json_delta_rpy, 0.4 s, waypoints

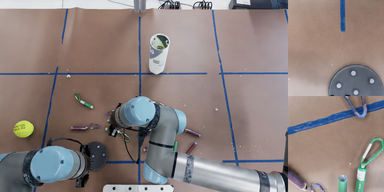R 361 104 36, 12 40 -91, -96 27 0, 11. L 191 182 51, -1 0 -100, 100 -2 -1, 22. Camera 186 -20 795, 35 -1 -94, -2 -100 1

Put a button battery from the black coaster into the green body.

{"right": {"position": {"x": -1.2, "y": 2.5, "z": -16.0}, "rotation": {"roll": 0.2, "pitch": 0.1, "yaw": 0.2}, "grip": 0.00}, "left": {"grip": 0.26}}
